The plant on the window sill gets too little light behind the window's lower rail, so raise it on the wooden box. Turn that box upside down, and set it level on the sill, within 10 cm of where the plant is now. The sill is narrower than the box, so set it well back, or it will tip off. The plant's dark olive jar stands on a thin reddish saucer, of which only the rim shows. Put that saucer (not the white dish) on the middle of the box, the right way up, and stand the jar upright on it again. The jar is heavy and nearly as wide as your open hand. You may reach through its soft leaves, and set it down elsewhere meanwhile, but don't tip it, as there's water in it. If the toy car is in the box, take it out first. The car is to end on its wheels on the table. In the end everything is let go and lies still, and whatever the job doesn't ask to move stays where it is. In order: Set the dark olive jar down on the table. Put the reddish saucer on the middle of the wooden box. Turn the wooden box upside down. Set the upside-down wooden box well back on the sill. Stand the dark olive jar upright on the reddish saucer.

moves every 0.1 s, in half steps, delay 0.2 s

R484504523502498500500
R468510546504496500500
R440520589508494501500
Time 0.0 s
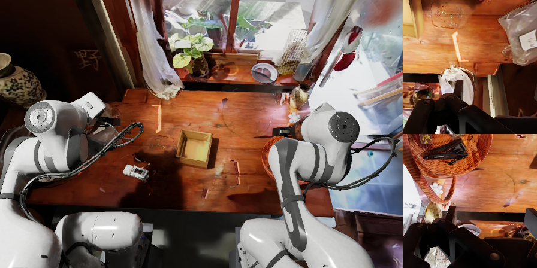C562 R580697356501590545400500503089e560649210 L415693366503587550400500505089e421651214

R420528622510492501500
R404536647510492501500
R396540662508492503500
R393540672508492503500
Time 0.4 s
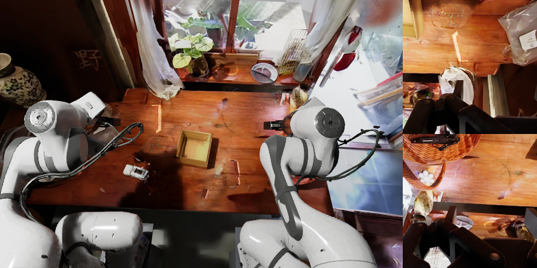C562 R572699367500587550400500499089e563643217 L415693366503587550400500505089e421651214

R393536680508490503500
R392536684510490503500
R392536686510490503500
R390536686512490503500
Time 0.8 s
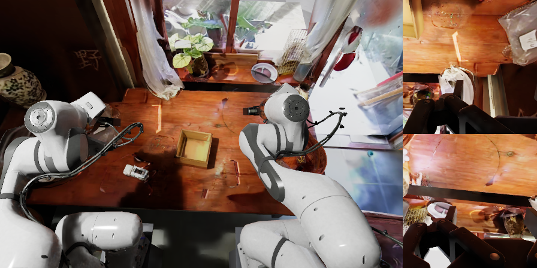C562 R556705389497583555400501493089e564629239 L415693366503587550400500505089e421651214

R390534688512490503500
R390534688512490503500
R390534688512490503500
R394534690514490503500
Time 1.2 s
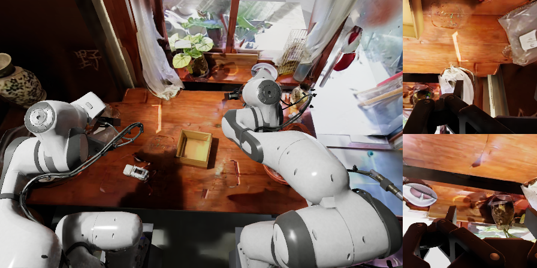C562 R540710413492580560401501486089e561623267 L415693366503587550400500505089e421651214

R396534692514492503500
R398534694516492503500
R394532694516490503500
R394532692516490503500
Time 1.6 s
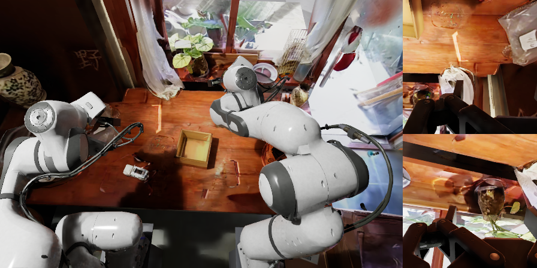C562 R524716436488576564402501480089e558627294 L415693366503587550400500505089e421651214

R394532692516490501500
R411538679516492501500
R428542667514494501500
R451552652510498501500
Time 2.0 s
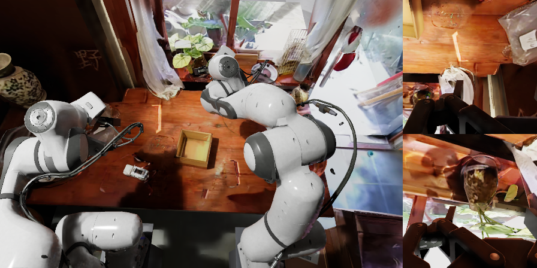C562 R508721460483572567403501475089e553639316 L415693366503587550400500505089e421651214

R468554644508500499500
R482546621506500497500
R486536601504498496500
R490516569
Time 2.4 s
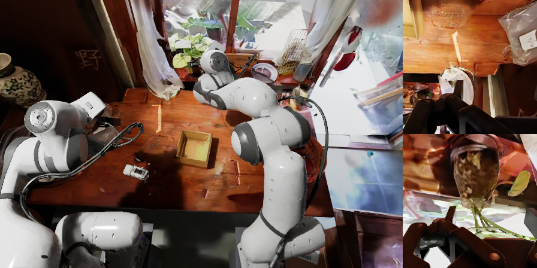C562 R501730478481569570404500474089e549654332 L415693366503587550400500505089e421651214

R492500546
R496492528
R499488516
R499490512
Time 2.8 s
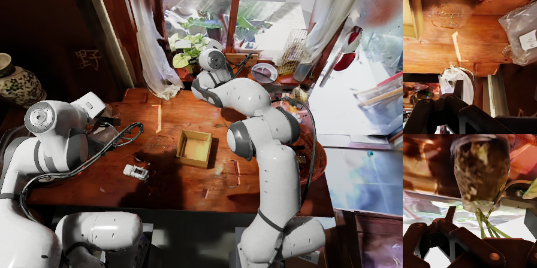C562 R500735487481568571404501474089e547664339 L415693366503587550400500505089e421651214

R499492508
R500496506
R502498504
R502502502
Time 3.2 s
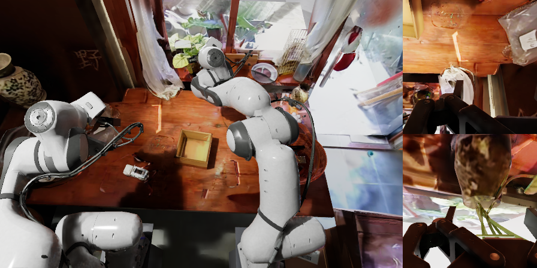C562 R499734489482568571404502473089e547665339 L415693366503587550400500505089e421651214

hold
hold
hold
hold
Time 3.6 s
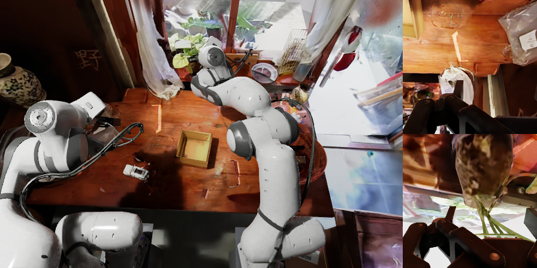C562 R499734489482568571404502473089e547666340 L415693366503587550400500505089e421651214

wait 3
R499510516502502500500
R495520534504504502500
R494532552504504504500
R491540559506504504500
R490534551506504504500
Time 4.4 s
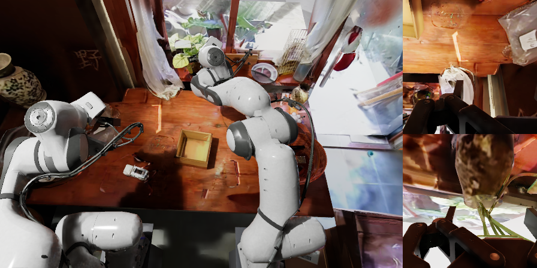C562 R499735491482568571404502473089e547668341 L415693366503587550400500505089e421651214

R484530545
R483524539
R481518535
R484510527
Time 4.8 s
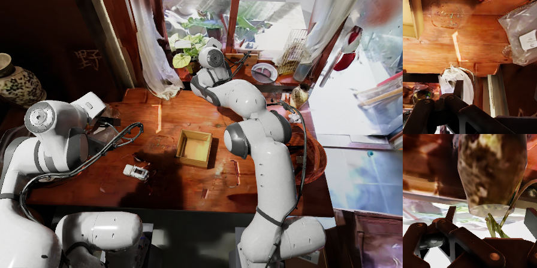C562 R500740497482567572403501475089e546678345 L415693366503587550400500505089e421651214

R484510523
R484510521
R484512521
R485510517
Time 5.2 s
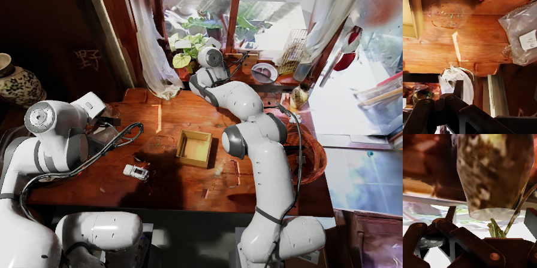C562 R499742500482566573403501475089e545684347 L415693366503587550400500505089e421651214

R483510515
R483510515
R483508511
R485504509
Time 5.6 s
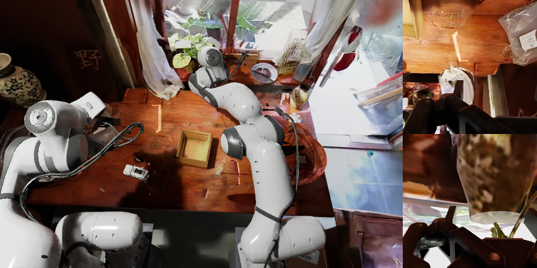C562 R499744503482566573403501475089e545689348 L415693366503587550400500505089e421651214

R486502505
R486500503
R486500501500498500460
R486500499500498500460
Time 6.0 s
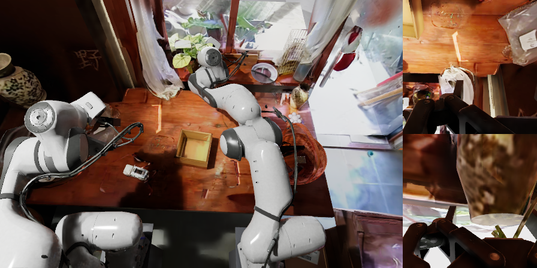C562 R498745504482566573403501476089e544693348 L415693366503587550400500505089e421651214

R486502499500498500460
R492504499500500500460
R500504500500500500460
R500504500500500500460
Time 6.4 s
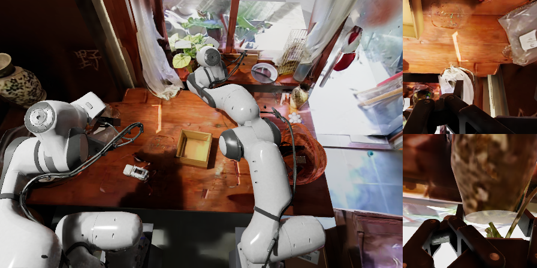C562 R497744504481566573403500475070e544693348 L415693366503587550400500505089e421651214

R500504500500500500460
R500504500
R500504498
R500504498
R500504498
R500504498
R500504498
hold
R500504498
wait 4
R500494500
R500486500
R500472500
R500460500
R500436498
R500412494
R516398481
R531386468500502500490
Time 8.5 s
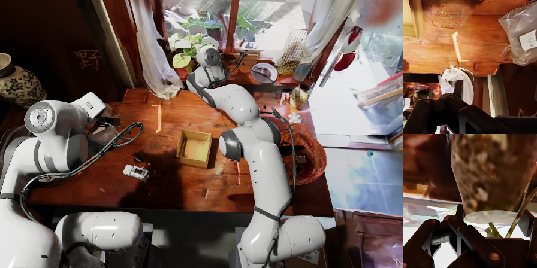C562 R496744504481566573403500475070e544693348 L415693366503587550400500505089e421651214

R554402450500506498490
R574420436502508500490
R580438428502510500490
R585452419500510502490
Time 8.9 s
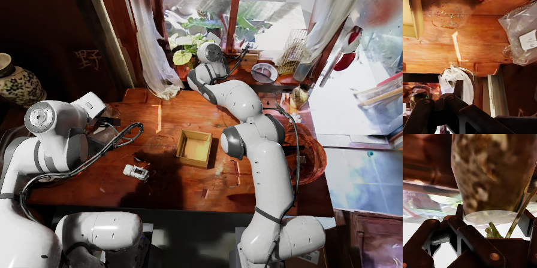C562 R499737502482566573403501476070e545684346 L415693366503587550400500505089e421651214

R584454413500510502490
R575450414502508502490
R574448410504508502490
R574446408504508504490
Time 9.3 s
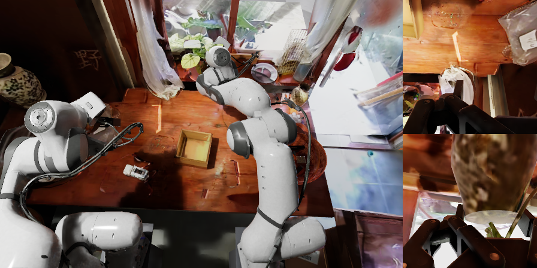C562 R511738495486567573402502480070e549670342 L415693366503587550400500505089e421651214

R570446411504508504490
R570448411504508504490
R569450413504506502490
R563452419506506502490
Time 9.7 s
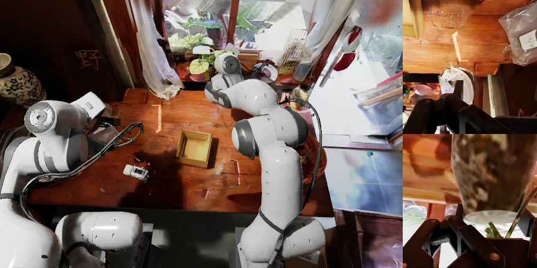C562 R522739485489568573401501484070e551660337 L415693366503587550400500505089e421651214

R564464425506506502490
R564476431506506502490
R557480439506504504490
R553490446506504504490
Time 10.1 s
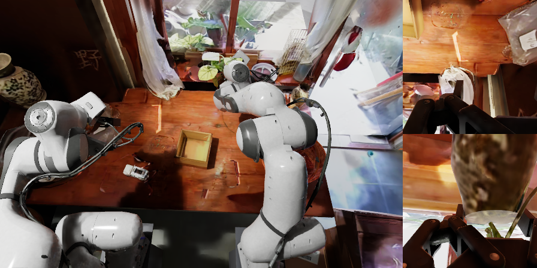C562 R534741477493568573401502488070e553653332 L415693366503587550400500505089e421651214

R550498454508504505490
R547496462508502505490
R545502468508502505490
R542508473510502505490
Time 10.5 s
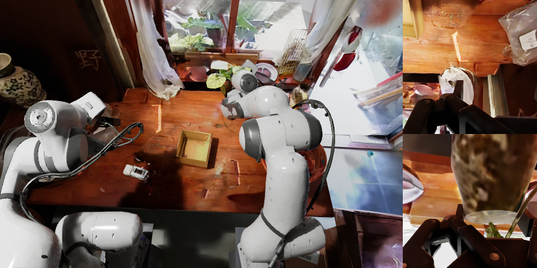C562 R544749470495569572400502492070e555652331 L415693366503587550400500505089e421651214

R536504481510502503490
R519508490510500503490
R504506498510498505490
R492502505510498505490
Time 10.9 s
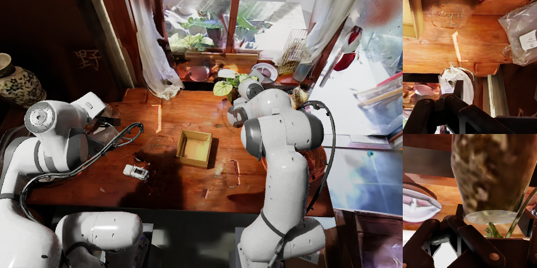C562 R553757465498569572400502495070e557653332 L415693366503587550400500505089e421651214

R485490509510498505490
R487484513510498505490
R487476515512498505490
R487482515510498505490
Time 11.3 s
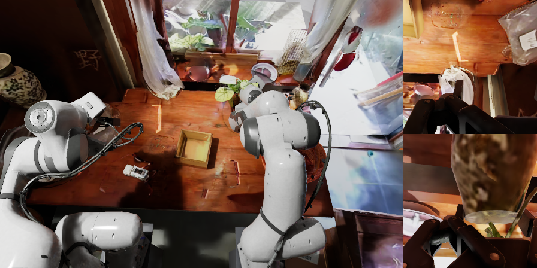C562 R555764463498569572400503494070e556656335 L415693366503587550400500505089e421651214

R487488515508500505490
R487494513506500504490
R487500513506500504490
R485504513506500504490
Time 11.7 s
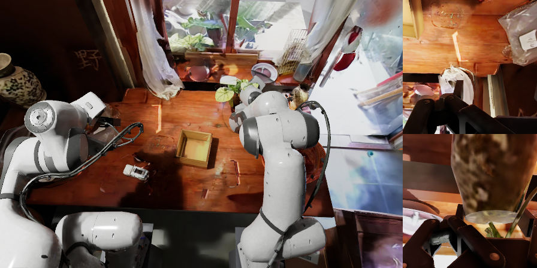C562 R555764463497568574400502494070e556657335 L415693366503587550400500505089e421651214

R485504511
R485504511
R485504509502498502519
R485504507502498502519
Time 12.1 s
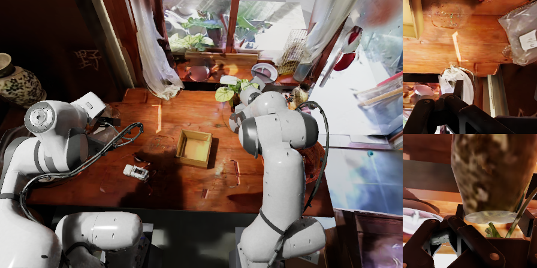C562 R555764464497567575400502494070e556657336 L415693366503587550400500505089e421651214

R485504507502498502519
R485502507502498502513
R487494509502500504505
R491488507
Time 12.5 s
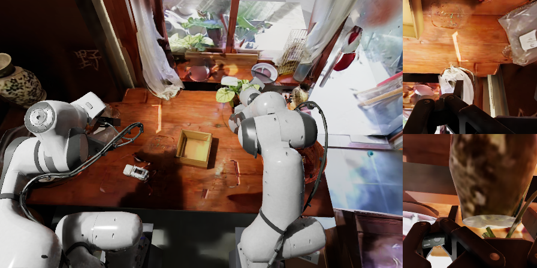C562 R554765464497567574400502494087e556658336 L415693366503587550400500505089e421651214

R496488504
R498492500
R500496496
R500498496
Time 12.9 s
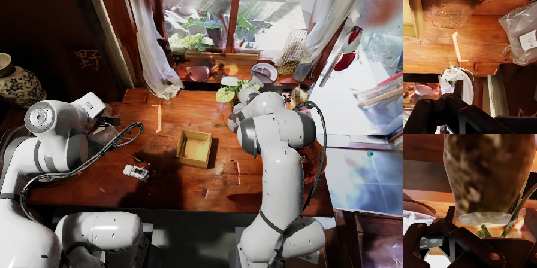C562 R553765465496566575400501494089e555659337 L415693366503587550400500505089e421651214

R500498496
R502498496
R502498496
R502498496
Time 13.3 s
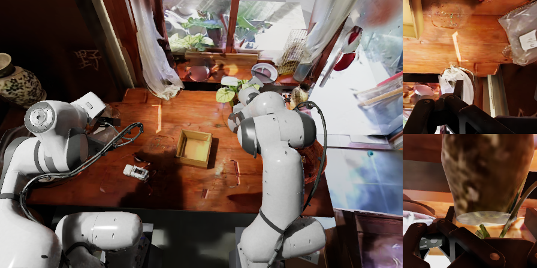C562 R553765465496566575400500494089e556659337 L415693366503587550400500505089e421651214

R500496496
R498496496
R498496496
R498498496
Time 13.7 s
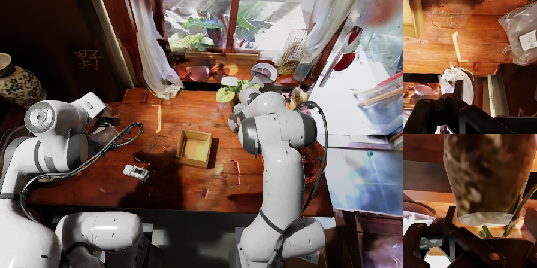C562 R553765465496566575400500494089e556659337 L415693366503587550400500505089e421651214

R500500496
R500502494
R500502494
R500502494
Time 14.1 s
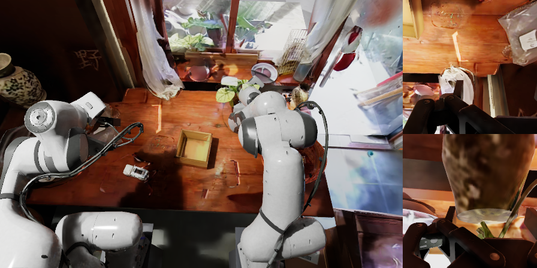C562 R553764465495566575400500494089e556659337 L415693366503587550400500505089e421651214

hold
hold
hold
hold
hold
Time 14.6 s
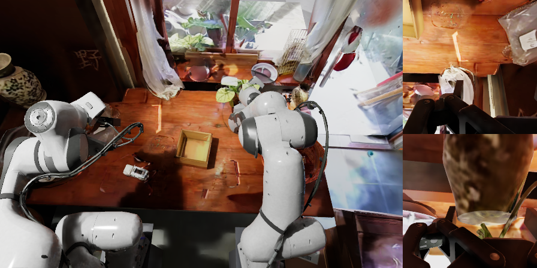C562 R553764465496566575400500494089e556658336 L415693366503587550400500505089e421651214

R505480486
R508460473
R508426452
R507398434
R479406444495516518491
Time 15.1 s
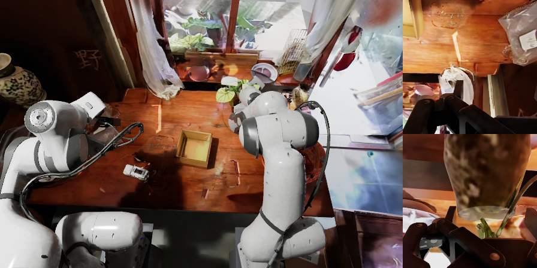C562 R553762463495566575400500494089e556656334 L415693366503587550400500505089e421651214

R449424460489534535491
R419460483482550551482
R397486504481556561490
R390502517481560565482
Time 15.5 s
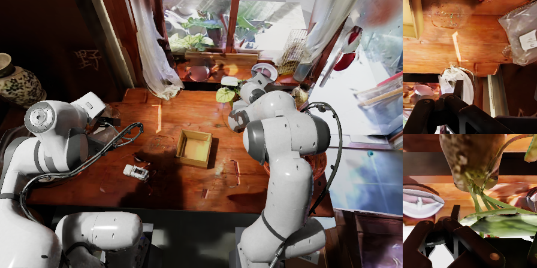C562 R550748457496566575401489504079e556646326 L415693366503587550400500505089e421651214

R395508531480562567491
R402508542480564567482
R405508552482566567490
R405510558482566567481
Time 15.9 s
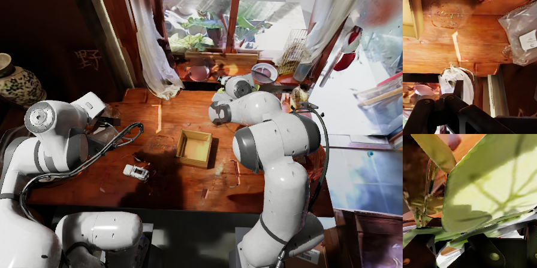C562 R533746456494572569415460534059e548644322 L415693366503587550400500505089e421651214

R401514560484566567490
R396524566485566565482
R394534569485566565491
R413570577488548547490
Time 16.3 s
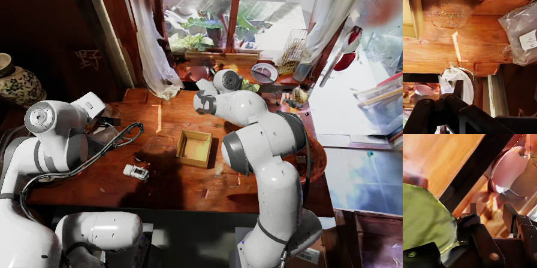C562 R518745460489576564449441562040e540647323 L415693366503587550400500505089e421651214

R433604585493532532500
R459608579497518516500
R476600570499512508500
R483568557501506506500
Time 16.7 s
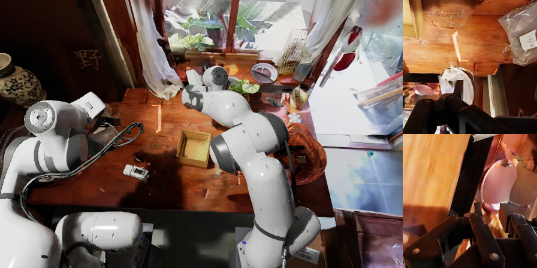C562 R506752466486577562479437575030e533655327 L415693366503587550400500505089e421651214

R486536545503504506500
R487514535503502506500
R488504527503502506500
R488506523501502506500
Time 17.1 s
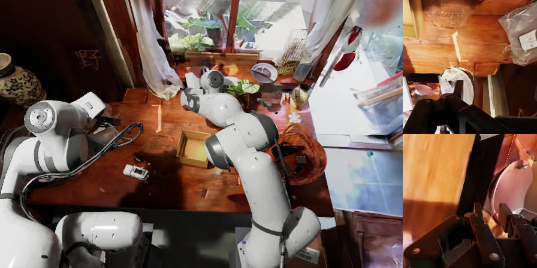C562 R505762471487578561481437576029e531664333 L415693366503587550400500505089e421651214

R488510519
R491512515
R495512512
R497508508
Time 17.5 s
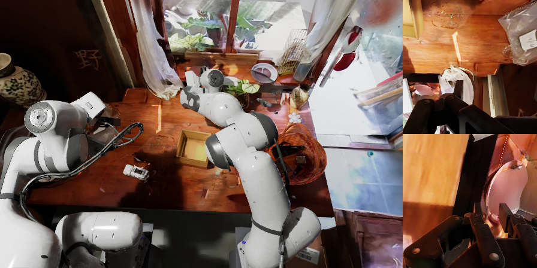C562 R504762473486577562484436575029e531666334 L415693366503587550400500505089e421651214

R500502504
hold
R500496498
R500496496
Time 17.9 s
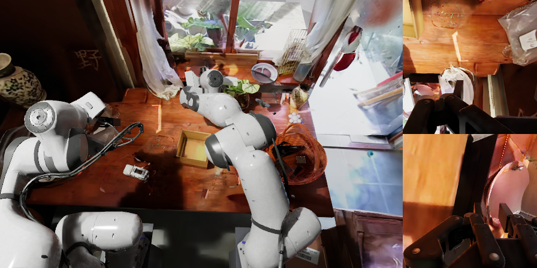C562 R503763474486577562484436575029e530668335 L415693366503587550400500505089e421651214

R500498494
R500498494
R500498494
R500498494
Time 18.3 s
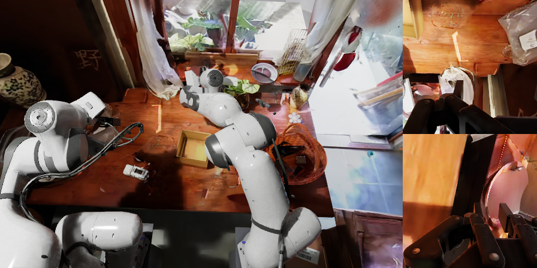C562 R503763475486577562484436575029e530668335 L415693366503587550400500505089e421651214

R500498494
R500498494
R500498494
R500498494
R500498494
R500498494
R500498494
R500498496
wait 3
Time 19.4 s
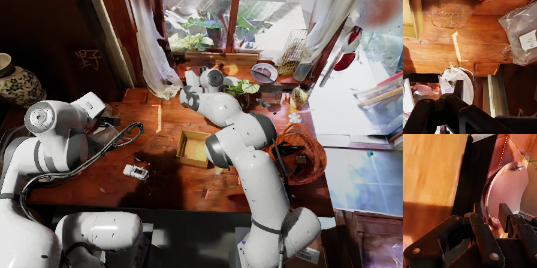C562 R503763474486577562484436575029e531667335 L415693366503587550400500505089e421651214

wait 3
R499512512
R498520520
R498524526
R497528534
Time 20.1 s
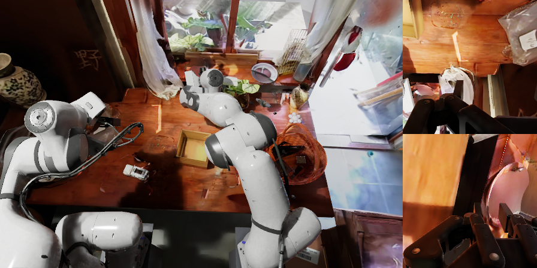C562 R503763474486577562484437576029e531667335 L415693366503587550400500505089e421651214

R497530540
R499528542
R499526540
R499524540
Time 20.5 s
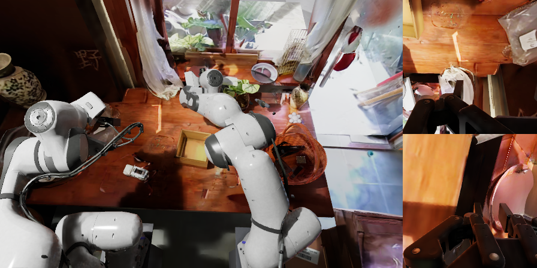C562 R503765474486578561483438576029e530669335 L415693366503587550400500505089e421651214

R497524540
R497524540
R497520536
R497516532
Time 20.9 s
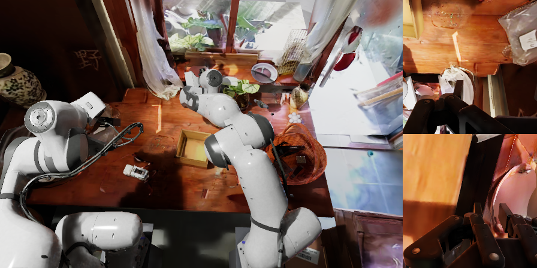C562 R502768476486578561483438576029e530672337 L415693366503587550400500505089e421651214

R500514528
R500510526
R500508524
R498500520504502500471
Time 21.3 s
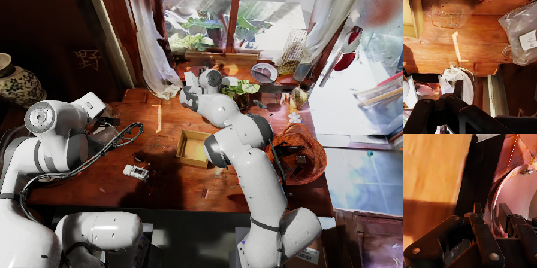C562 R502769478486578561482438576029e530674338 L415693366503587550400500505089e421651214

R495496514504502500471
R495492508502500500473
R496492502502500500482
R500496498500500498491
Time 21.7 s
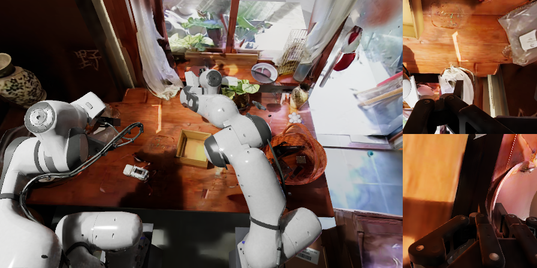C562 R502771480486577562484437576013e530678339 L415693366503587550400500505089e421651214

R500498496
R502500494
R500500494
R500500494
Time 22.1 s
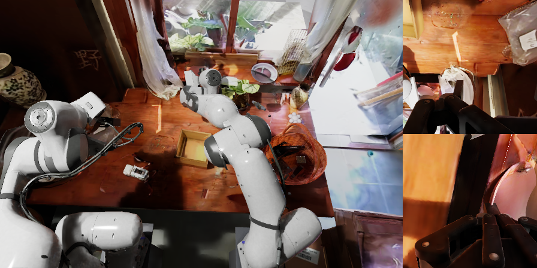C562 R502770481486577562484436575003e530678339 L415693366503587550400500505089e421651214

R500500494
R500502494
R502502494
R502502494
